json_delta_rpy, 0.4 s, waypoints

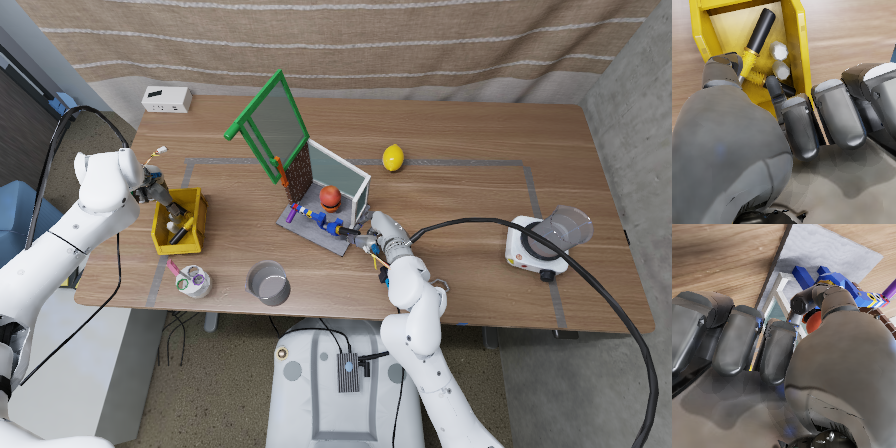R 480 -21 99, 13 59 -79, -79 54 28, 16, tips -51 -150 234, -50 -174 235, -26 -143 137, -5 -145 133, 14 -152 126. L 527 439 108, -46 -4 -88, 64 67 -37, 32, tips -61 148 217, -60 190 218, -29 154 120, -8 155 117, 11 162 110. Camera 146 2 863, 42 2 -91, 2 -100 -2

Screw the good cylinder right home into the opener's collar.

{"right": {"rotation": {"roll": 0.1, "pitch": 0.2, "yaw": -0.1}, "grip": 0.30, "thumb": {"thumb_x": -2.8, "thumb_y": 5.3, "thumb_z": 1.9}, "index": {"index_x": -1.4, "index_y": -3.8, "index_z": 1.3}, "little": {"little_x": -0.1, "little_y": -0.1, "little_z": -0.1}}, "left": {"position": {"x": 0.0, "y": 0.5, "z": 0.5}, "rotation": {"roll": -0.3, "pitch": 0.2, "yaw": 0.1}, "grip": 0.36, "thumb": {"thumb_x": 0.2, "thumb_y": 0.5, "thumb_z": -0.1}, "index": {"index_x": 0.4, "index_y": -1.2, "index_z": -0.2}, "middle": {"middle_x": 0.0, "middle_y": -0.1, "middle_z": 0.2}}}
